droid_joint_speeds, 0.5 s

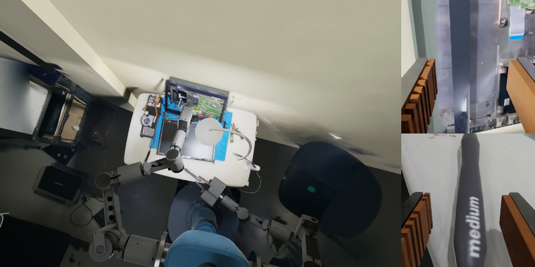R joints -62 75 -86 134 -14 -100, 293 94 19, 38 86 -34, 91 -41 1, 29. L joints 2 68 -84 -32 63 15, 636 206 241, 87 -4 -49, -49 3 -87, 30. Camera 345 94 1329, 16 3 -99, 21 -98 0

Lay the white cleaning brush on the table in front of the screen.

[0.00, -0.31, -0.54, 0.48, -0.19, -0.50, 0.59, 0.00, 0.00, 0.00, 0.00, 0.00, 0.00, 0.57]
